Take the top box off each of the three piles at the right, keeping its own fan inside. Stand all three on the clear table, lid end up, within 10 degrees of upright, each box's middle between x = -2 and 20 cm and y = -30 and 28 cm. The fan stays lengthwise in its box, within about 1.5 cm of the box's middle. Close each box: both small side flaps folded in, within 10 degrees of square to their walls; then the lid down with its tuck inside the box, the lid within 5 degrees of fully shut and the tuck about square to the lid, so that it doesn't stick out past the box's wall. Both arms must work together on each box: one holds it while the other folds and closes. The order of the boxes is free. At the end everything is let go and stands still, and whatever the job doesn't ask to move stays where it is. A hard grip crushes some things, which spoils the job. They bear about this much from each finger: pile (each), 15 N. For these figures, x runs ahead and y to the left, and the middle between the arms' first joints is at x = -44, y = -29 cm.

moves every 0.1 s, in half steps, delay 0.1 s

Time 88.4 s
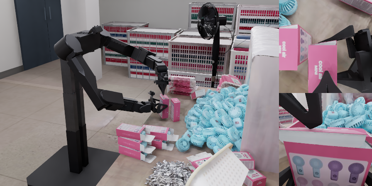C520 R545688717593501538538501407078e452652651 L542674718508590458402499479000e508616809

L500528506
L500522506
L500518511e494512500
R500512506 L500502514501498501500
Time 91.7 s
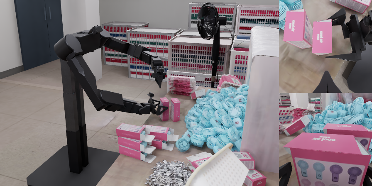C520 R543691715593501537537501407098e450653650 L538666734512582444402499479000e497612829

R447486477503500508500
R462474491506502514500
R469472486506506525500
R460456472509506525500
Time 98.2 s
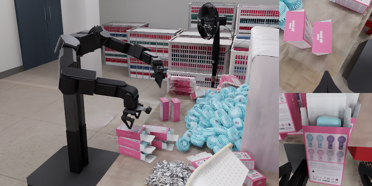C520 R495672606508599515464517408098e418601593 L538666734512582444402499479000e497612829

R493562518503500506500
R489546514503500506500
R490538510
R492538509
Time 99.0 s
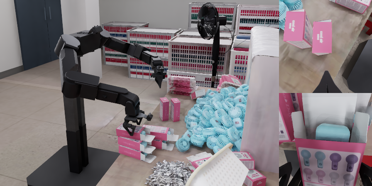C520 R496683608508598516464518408098e421606595 L538666734512582444402499479000e497612829

R489534509
R489534511
R490528510
R489522509
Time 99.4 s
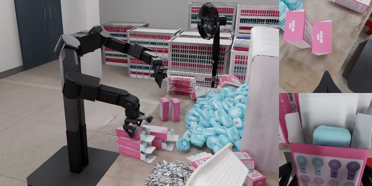C520 R497686608508598516464518409098e421607595 L538666734512582444402499479000e497612829

R489520506
R489518506501498504495
R487516507501498504495
R487514507501500504494
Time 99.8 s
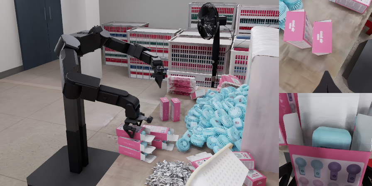C520 R497686608508598516464518408096e422608595 L538666734512582444402499479000e497612829

R489514509501500504494
R492512509500498503494
R494510509500498503494
R494508509500498503494
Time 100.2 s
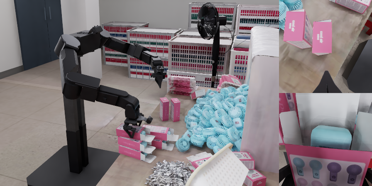C520 R496687608508598516464518408087e421608595 L538666734512582444402499479000e497612829

R494508509501498501494
R494506506501498501494
R496504501500500500494
hold
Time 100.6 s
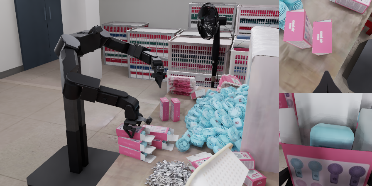C520 R495688608507598516464518408079e421608595 L538666734512582444402499479000e497612829

hold
hold
hold
hold
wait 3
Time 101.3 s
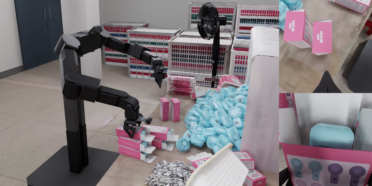C520 R495688609507598517464518408079e421608595 L538666734512582444402499479000e497612829

hold
R500472503500498494500
R501442501498496487500
R503422494497496483500
R513432513497496475500
R529446545498492465500
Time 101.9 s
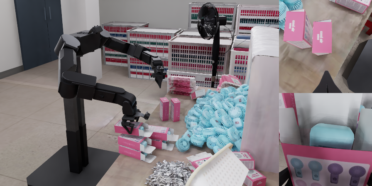C520 R494682611513598516468519407079e417606594 L538666734512582444402499479000e497612829

R527466573499488466500
R515484579500488469500
R506492554500490480500e486524503
R511486549498492479500e487526504
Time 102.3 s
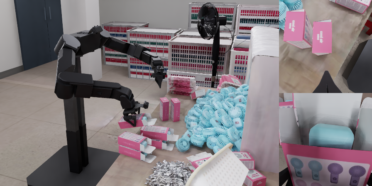C520 R498677623533593517479525405079e413607593 L538666734512582444402499479000e497612829

R523482556498494470500
R514484552500492480500
R515486559500492480500
R524484562497492469500
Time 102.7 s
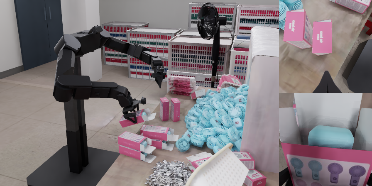C520 R499676632546587516486525404079e411612594 L538666734512582444402499479000e497612829

R514488558501490479500
R512490562501490482500
R524484559497494472500
R514490558500492480500
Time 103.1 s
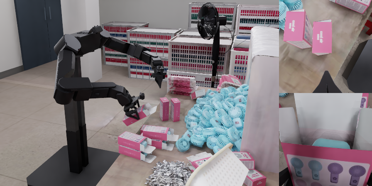C520 R503675642560578517495525403079e411616596 L538666734512582444402499479000e497612829

R511496566501490482500e510540518
R521492562498492473500e512546522
R515498565503492480500
R519492566500492477500
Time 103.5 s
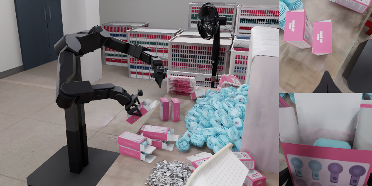C520 R505675654570569520504524403079e413624599 L538666734512582444402499479000e497612829

R525492563498494473500
R512504565500492483500
R512508568500490483500
R522502563498492476500
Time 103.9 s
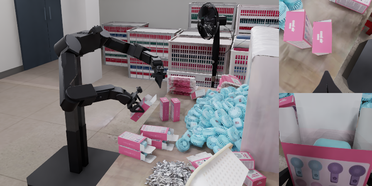C520 R508674666580556523512522403079e417631604 L538666734512582444402499479000e497612829

R521508553500496483500
R521518556498496487500
R528516552494496480500
R526516548498496484500e519540541
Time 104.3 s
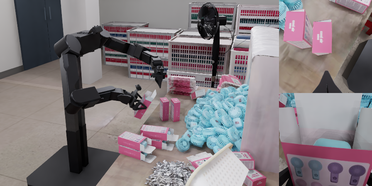C520 R512674679586543526520519404079e422638610 L538666734512582444402499479000e497612829

R523522551498496487500e518544545 L473512507494500497500
R529522550497498483500 L448524514489500497500
R538516559495498482500 L423540522490504499500
R525514538497498492500 L446524509494504500500
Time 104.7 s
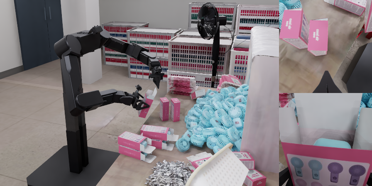C520 R516676690590532528525515404079e426646619 L533668736514578439403500477000e494613833

R522520538497498492500 L446518504493504502500
R529522542496498485500 L445518505487502496500
R533530560497496486500 L425534517490502499500
R522522552497496492500 L441528512496504501500
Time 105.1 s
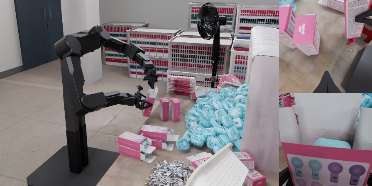C520 R520678700592523530528512405079e430651626 L524672738516573434403501477000e488614838

R526524531496498487500 L467508499
R529524522495496482500e510518535 L489500495
R527536518493498487500e510518535 L494498497
R520524514497500492500 L494498497
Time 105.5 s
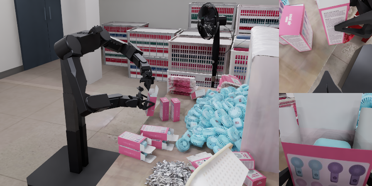C520 R523682709593514535534508406079e434655634 L519675740515573433402499478000e486614840

R524514501496500490500 L494498497
R525514497494500489500 L494498497
R524518498496500490500 L496500499
R524512501496500490500
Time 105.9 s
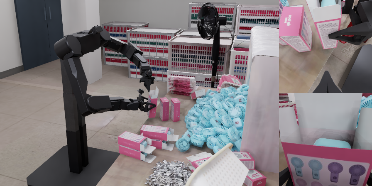C520 R525685711593507536535505407079e435657638 L519675739515572433402500478000e486614840

R521512498494500492500
R520512500496498490500
R520512500496498490500
R518512498496500496500
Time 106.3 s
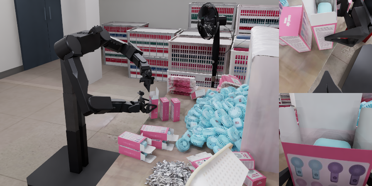C520 R527687711593502537537503407079e436657640 L519675739515572433402500479000e486614840

R514506500
R511498500
R511496500
R511496500
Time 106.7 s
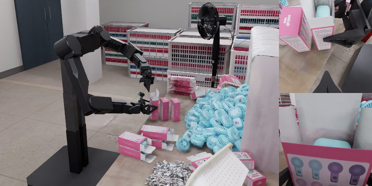C520 R528689711593502537537502407079e437658641 L519675739514572433402500479000e486614840

R511496500
R510494498
R508492497
R507492498
